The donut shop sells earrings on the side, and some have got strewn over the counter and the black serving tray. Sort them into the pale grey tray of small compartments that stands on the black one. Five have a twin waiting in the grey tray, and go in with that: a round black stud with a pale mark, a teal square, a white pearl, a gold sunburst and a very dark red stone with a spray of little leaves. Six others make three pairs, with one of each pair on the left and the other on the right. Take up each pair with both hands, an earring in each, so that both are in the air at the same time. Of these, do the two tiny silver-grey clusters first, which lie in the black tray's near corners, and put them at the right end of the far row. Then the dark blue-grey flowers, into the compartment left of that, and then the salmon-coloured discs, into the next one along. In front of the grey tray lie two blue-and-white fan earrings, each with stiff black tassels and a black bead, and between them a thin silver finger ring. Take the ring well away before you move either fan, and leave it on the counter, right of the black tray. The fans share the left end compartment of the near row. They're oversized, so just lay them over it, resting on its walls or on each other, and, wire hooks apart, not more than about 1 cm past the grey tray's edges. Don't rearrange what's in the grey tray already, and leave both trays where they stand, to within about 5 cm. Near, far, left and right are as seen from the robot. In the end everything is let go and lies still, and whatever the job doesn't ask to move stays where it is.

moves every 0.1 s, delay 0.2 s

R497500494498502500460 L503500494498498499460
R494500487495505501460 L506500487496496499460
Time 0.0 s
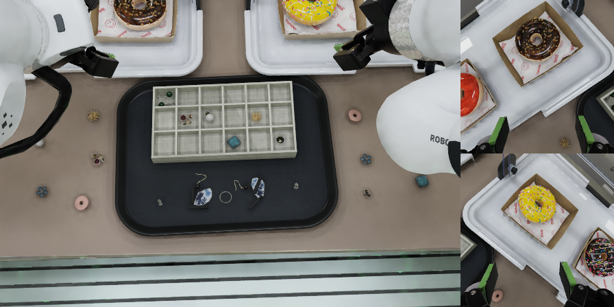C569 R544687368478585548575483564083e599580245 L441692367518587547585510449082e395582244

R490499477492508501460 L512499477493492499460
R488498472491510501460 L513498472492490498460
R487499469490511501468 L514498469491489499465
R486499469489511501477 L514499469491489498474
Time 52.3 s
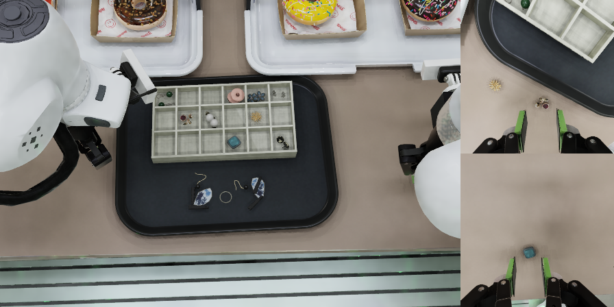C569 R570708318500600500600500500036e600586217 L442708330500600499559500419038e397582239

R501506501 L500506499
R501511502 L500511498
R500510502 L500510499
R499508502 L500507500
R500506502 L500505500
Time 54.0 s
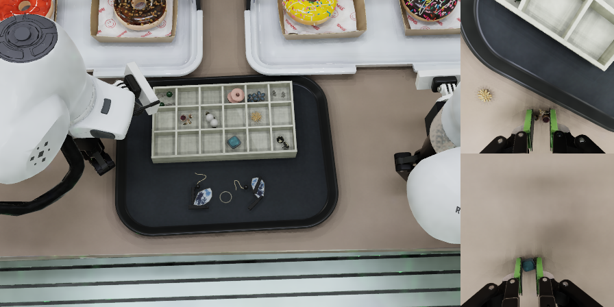C569 R571716319500600500600500500019e598583224 L442716330500600500559500419020e398582244

R500501500500500500481 L500500500500500500479
R500501500
R500493500 L500494500
R500486500 L500487500
R494476501500504500490 L505477501500497500490
R488471501500507500490 L510473503500495500490
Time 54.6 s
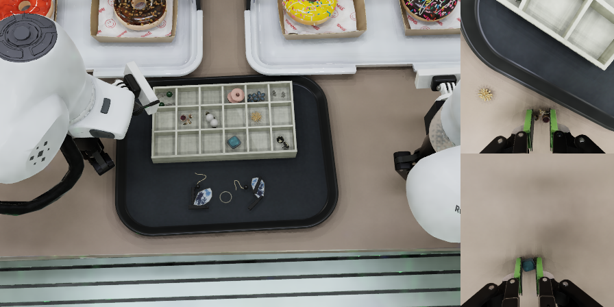C569 R570714319500600500600500500019e598584223 L442714330500600500559500419020e398582242

R479476503499512500490 L519477506499492500490
R474482503499516500490 L525483508499490500490
R472490504499516499490 L529490510499488500490
R473493505500516499490 L530493511500487500490
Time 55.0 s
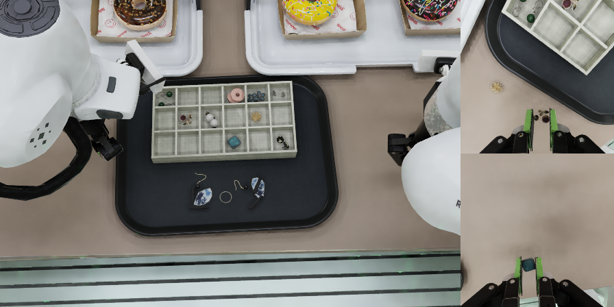C569 R563704321499600500598501482019e597585219 L448704332500600500568500426020e398582240

R473496505500516500490 L530496512500487500490
R474497505500515500490 L530497512500487500490
R475498504500515500490 L530499512499487501490
R475499505500515499490 L529499512499487501490
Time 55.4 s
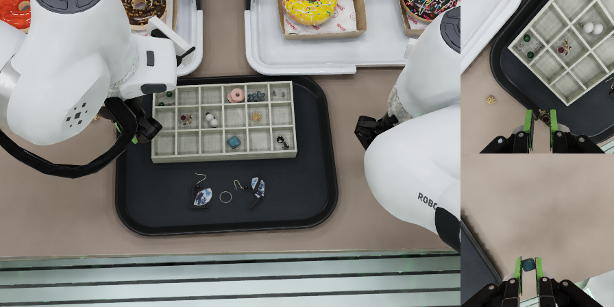C569 R552703323499600500592501460019e594584224 L461702336501600500581499441020e402582247

R476499505500514500490 L529501513500487501490
R475499505500514500490 L529502512500487500490
R476499505500514500490 L526506510500489500490
R476499504500514499490 L522509510500491500490
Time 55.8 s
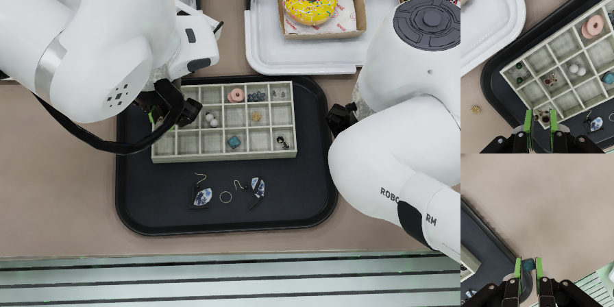C569 R541702325499600500581501441019e590583230 L473702341501600500591499458020e406583257

R477499505500514499490 L513511506500495501490
R478499506500514499490 L507510503
R477499506500514499490 L501506502
R476499505500514499490 L500504501
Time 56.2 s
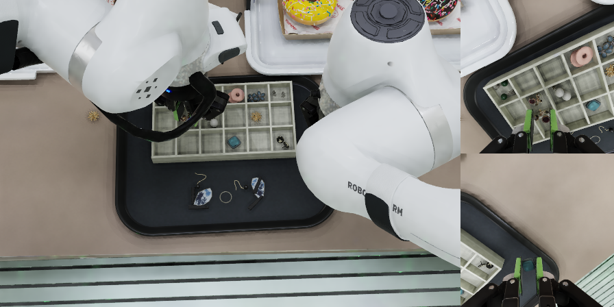C569 R531702326499600500567500425019e586582236 L479706343500600499594500465020e409585263

R476499505500515499490 L500503501501499500515
R477499505500515499490 L500502501501499500515
R477499506500514499490 L499494501500499500515
R477499506500514499490 L497488501500499500509
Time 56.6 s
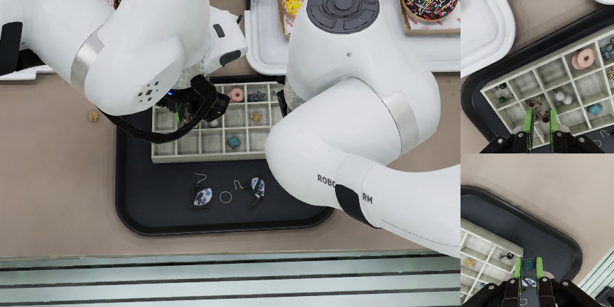C569 R521702328499600499549500413019e584581244 L479707343500600500594500466027e409585264

R476499506501515499490 L485486502500497500500
R476499506501515499490 L474491502500494500500
R474500506500515499490 L466498503499492500500
R474502506500516499490 L468500503500493500500
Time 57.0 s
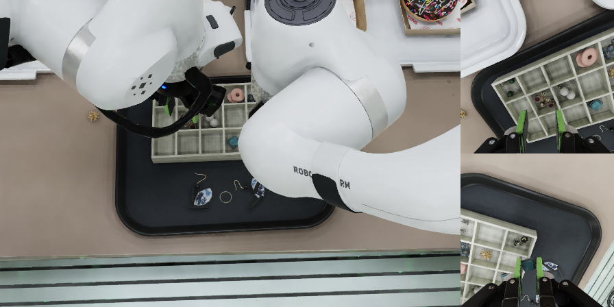C569 R511702330499600500528500404019e583582254 L473703344500600500596500471036e407584260

R477505507500515499490 L469500504500493500500
R479508506500514499490 L469499503500493500500
R487510504501508499490 L468500504500492500500
R494510502501503499490 L469500503500492500500
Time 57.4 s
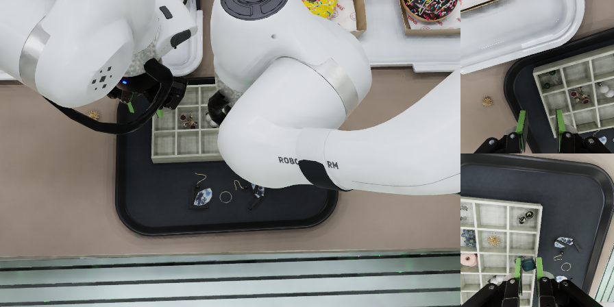C569 R500704332499600499506499400019e584583267 L460703346500600500598500482036e404583256

R501506501 L471502503500493499500
R502503501 L474502503501494499500
R502502501500500499514 L478504503501495500500
R502502501500500499512 L481504502500496500500
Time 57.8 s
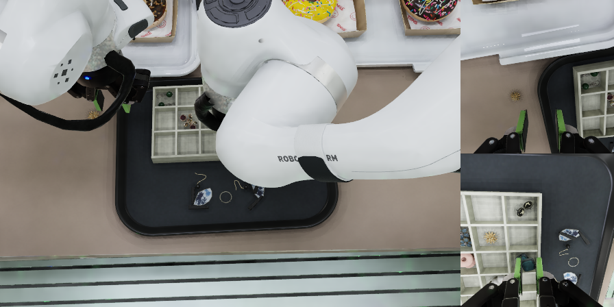C569 R498707332499600499503499400019e584585273 L447704347500600500600500493036e402582253

R501494500501499499509 L484505502500496500500
R501486499 L486506502500496500500
R498485486501495499500 L491509501
R496490474500490499500 L494510501
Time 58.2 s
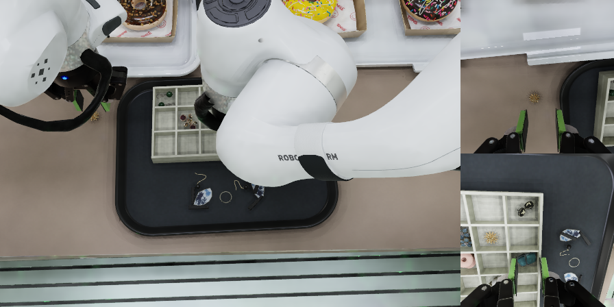C569 R498706333499600500504500400028e584584271 L440706348500600500600500499036e401582252

R496497470500489499500 L497506502
R498499475500490499500 L499502501
R499500487500495500500
R499501490500496500500
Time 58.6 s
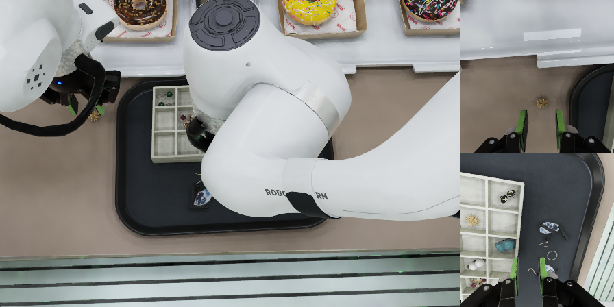C569 R496703322500600499519499402028e582583263 L438708348500600500600500500036e401582253

R499502489501494500500
R499501488501495500500
R500502490501497499500
R500503494500497499500
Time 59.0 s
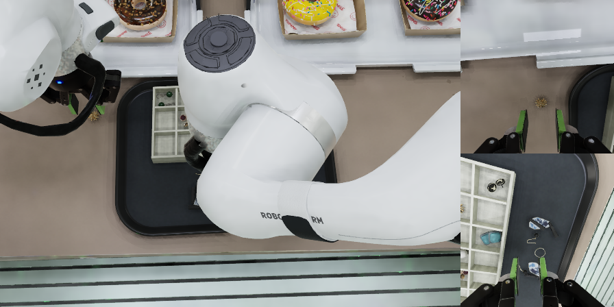C569 R494704317499600500526500403028e582582260 L439708348500600500600500500036e401582253

R500504494500497499500
R500502496
R501503497501498500500
R501505498
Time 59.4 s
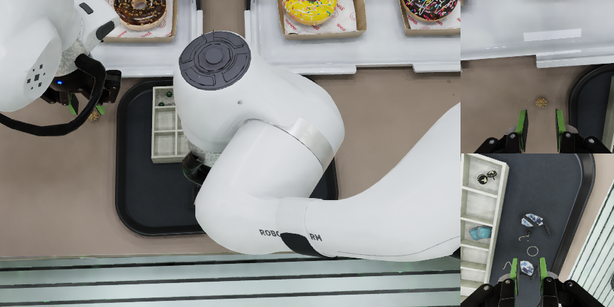C569 R494706314500600499529499404028e582582259 L438708348500600500600500500036e401582253

R502507498
R501504498
hold
hold
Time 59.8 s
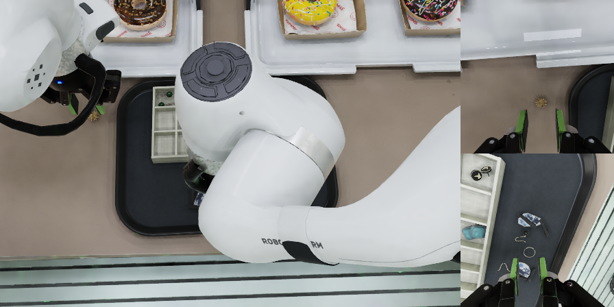C569 R493708313499600499530500405028e581582260 L438708348500600500600500500036e401582253

hold
hold
hold
hold
hold
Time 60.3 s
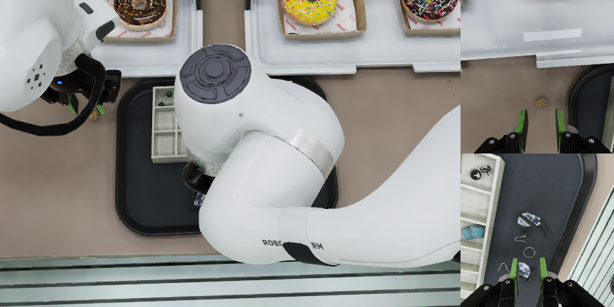C569 R493707313499600500530500405028e581582260 L438708348500600500600500500036e401582253

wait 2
R500506500 L500506501
R500511500500502500500 L500511501
R499511500 L500511501
R499509501500502500500 L500509501
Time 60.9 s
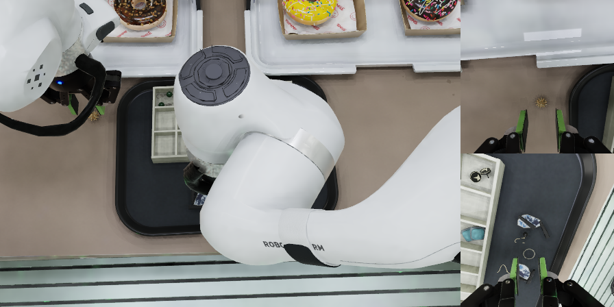C569 R494709313500600500529500404028e581583261 L438710348500600499600500500036e401582254

R499506500 L500506501
R498508499500502500500 L500508501
R498507500 L500508501
R499506501 L500506501
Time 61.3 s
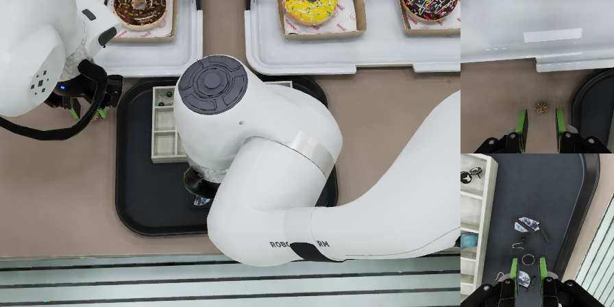C569 R494712313501600500526500404028e582583265 L438713348500600499600500500036e402583256

R499505500 L500505501
R499504500 L500505501
R499504499 L500505501
R498503500 L500504501
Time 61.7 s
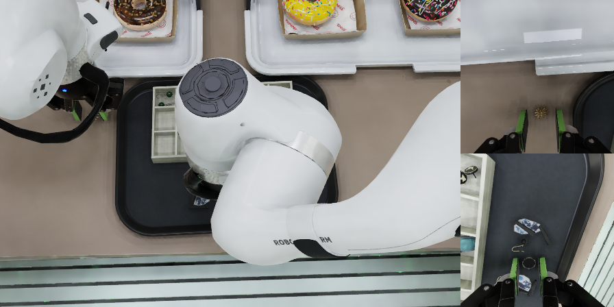C569 R494714313501600500526500403028e582584268 L438715348500600499600500500036e402583258

R499503500 L500503501
R499503500499500501472 L500503501500499500464
R499501500499500501472 L500502501500499500464
R498500500500500501474 L500501501501500500467
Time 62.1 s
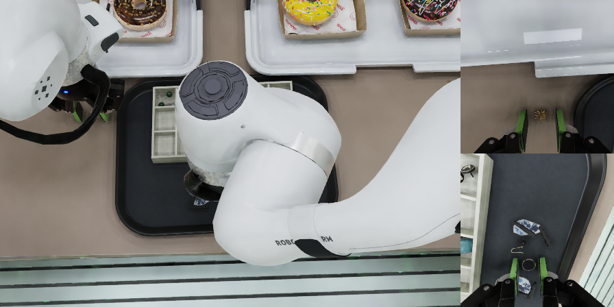C569 R494715313501600500526500403025e582584269 L438716348500600499600500500033e402583258

R499501499500500500482 L500501500501500500475
R499501499500500500482 L500501500500500500484
R500501500500500500482 L500501499500500500485
L500501499500500500485
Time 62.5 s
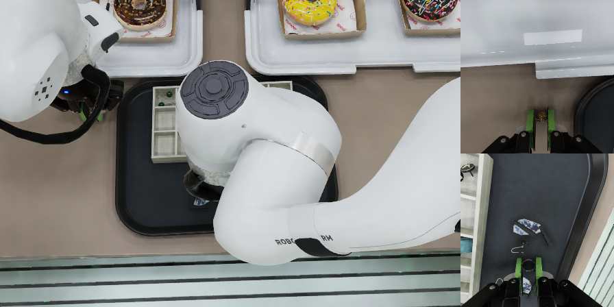C569 R494715313500600500526500403018e582584269 L438716349500600500600500500015e402583258

hold
R500493500 L500494500
R501486500 L500488500
R512479501 L506477499
R523478501 L512471499
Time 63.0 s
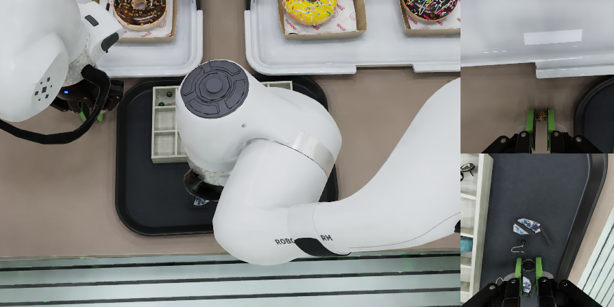C569 R494713313500600500526500403018e582584264 L438714349500600500600500501015e402583257

R532487502 L522474498
R534494502 L527481498
R536500503 L532489498
R536499504 L533492498
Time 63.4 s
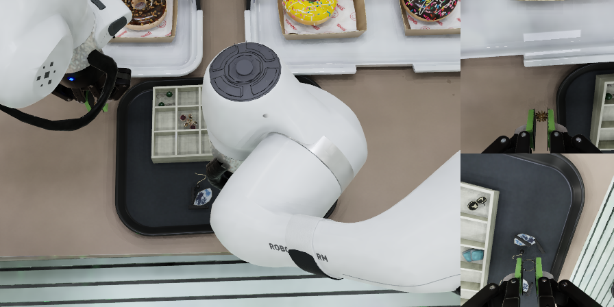C569 R505707314501600500526500403018e582582247 L446704348500600500600500500015e402582253

R535499502 L533495499
R534499502 L532497499
R535499503 L532498499
R535499503 L532499499
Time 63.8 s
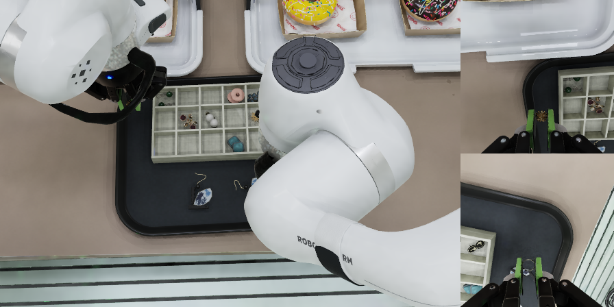C569 R520707316501600500526500403018e584582236 L460702347500600500600500500015e404583256

R535498502 L533498499500499500490
R534499502 L533499500
R534500502 L533499500
R535501502 L532499499
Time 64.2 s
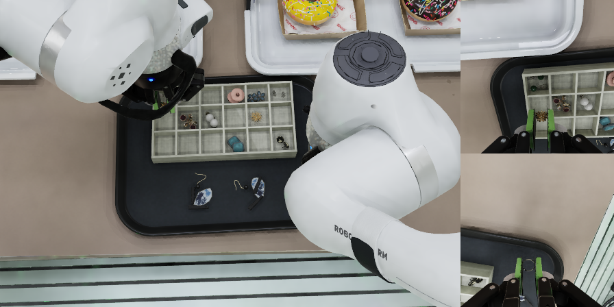C569 R535707317501600500526500403018e587583228 L473702346500600500600500501015e407584261

R530507502 L532498499
R525511502 L533498499
R513514502 L533498500
R506512502 L533499500500499500490
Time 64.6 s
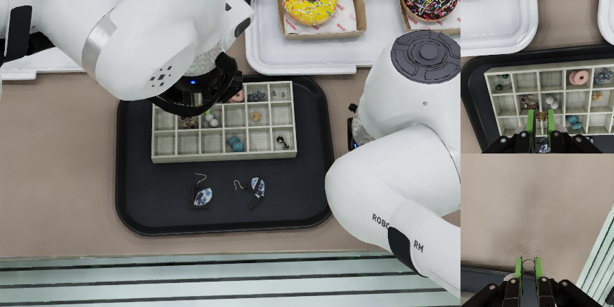C569 R547710318501600500526500403018e588584225 L487702345500600500600500501015e411586267

R499509501 L532499500
R499506500 L533501499
R500504500 L529505499
R499503500 L525508500
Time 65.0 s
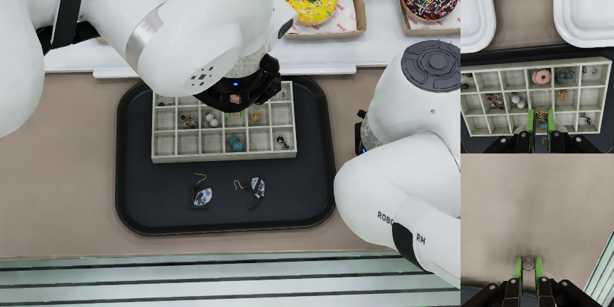C569 R549714318500600500526500403018e588583228 L500703344501600500600499502015e416589273

R499502501500500500514 L514509501
R499501501500500500514 L507508502
R500494501500500500514 L501505502
R500489501500500500507 L500503502
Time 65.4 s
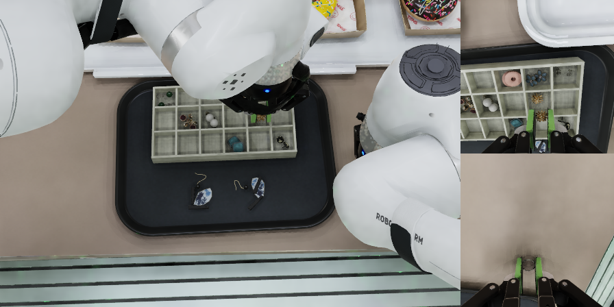C569 R549715318500600500526500403025e588583228 L507707344500600500600500502015e419593278

R500484500500500500540 L500501501500499500530
R500483500500500500540 L501500501500499500530
R500476500500500500540 L499493499500500500529
R501469501500499500539 L498486497500500500521
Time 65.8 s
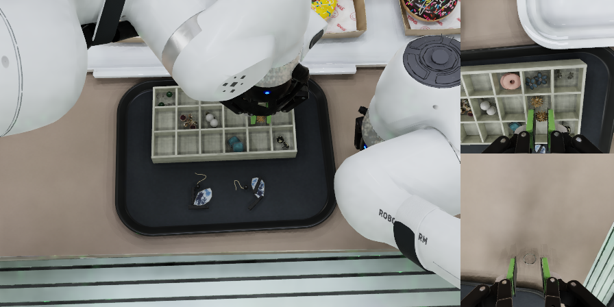C569 R549710319500600500526500403044e588584224 L507708344500600499600500503023e419593278

R502465502500499500530 L489485486500500500513
R504467504500499500521 L482489476500500500505
R508472510500498500512 L477496470
R511474516499497500500 L478498473
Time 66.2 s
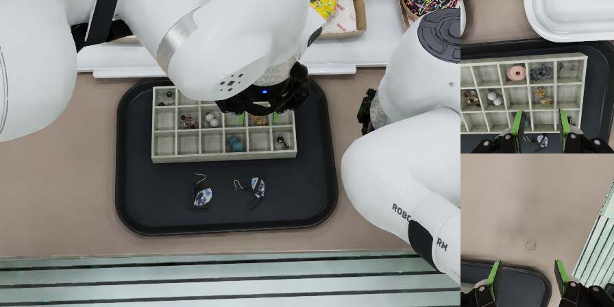C569 R549698320500600500527500404080e590586218 L503703339499600499600501503044e417590273

R514486520499497500500 L478499474
R515495522500496500500 L478500473
R513502520500496500500 L480499474
R511500517 L482500476
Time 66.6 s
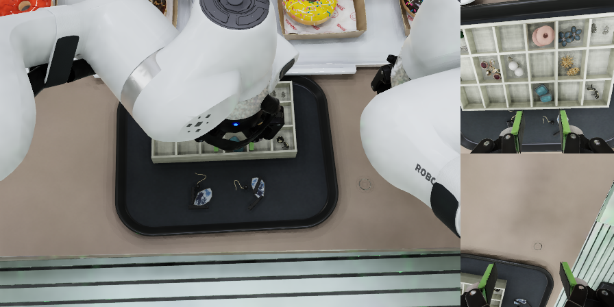C569 R555691327500600500531500405083e590586219 L494703327500600499600500503044e412585261

R505498510500498500500 L490500486
R505499509 L492501489501499499500
R505499509500498499500 L493501490
R506499509 L492501489
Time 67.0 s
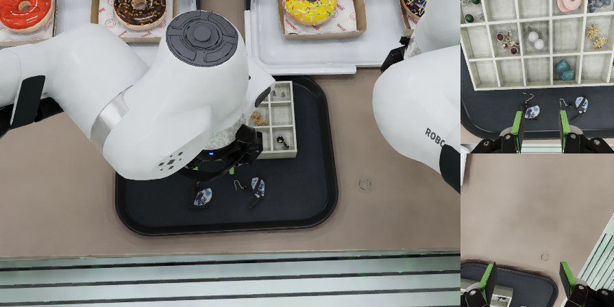C569 R558692332500600500534500406083e589584225 L489704320500600500600500503044e408583252

R504499508 L494500490
R504499506500499500500 L495501493
R504499506 L495502494
R503499505501499500500 L496501495
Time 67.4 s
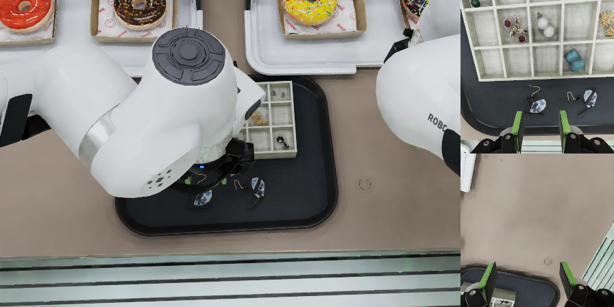C569 R560692335500600499535499406083e589583227 L485705316500600500600500504044e406582248

R501499503 L498502496
L498504496
L498505497
L499503498
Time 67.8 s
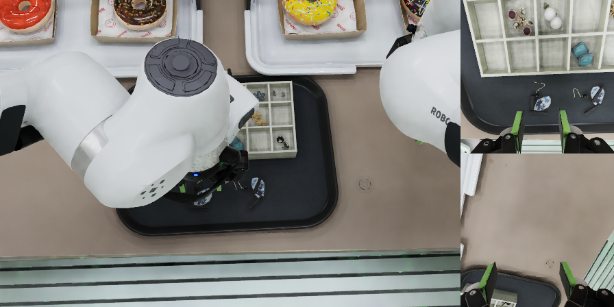C569 R561692337500600500536500407083e589583228 L484706314500600500600500504044e405582247

hold
hold
hold
hold
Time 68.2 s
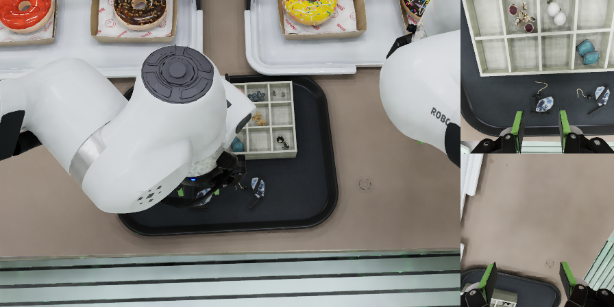C569 R561691336500600500536500407083e589583228 L483707314500600500600500504044e405582247

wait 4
L501506500
L501511499500499500500
L502511500
L501509501
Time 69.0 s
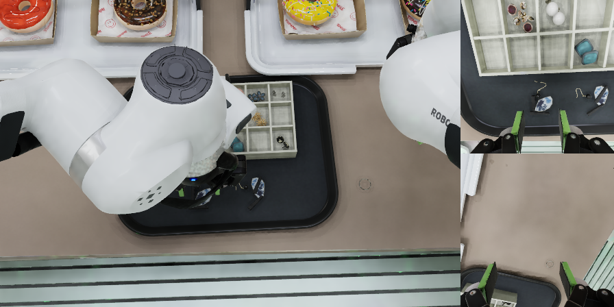C569 R561691337500600500536500407083e589583228 L484709314501600500600499504044e406582247

L501507501
L501509501500499501500
L501508501
L501506502
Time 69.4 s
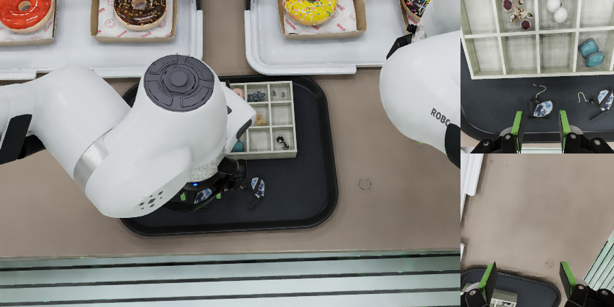C569 R561691337500600500536500407083e589583228 L484712313500600500600500505044e407583250

L500505502
L500505501
L500505501
L501503501
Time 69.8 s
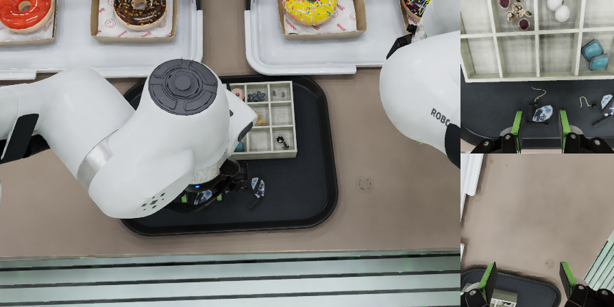C569 R561691337500600500536500407083e589583228 L484714314500600500600500505044e408583251

L500503501
L500502501500500500460
L500501501500500500460
L501501501500500500460
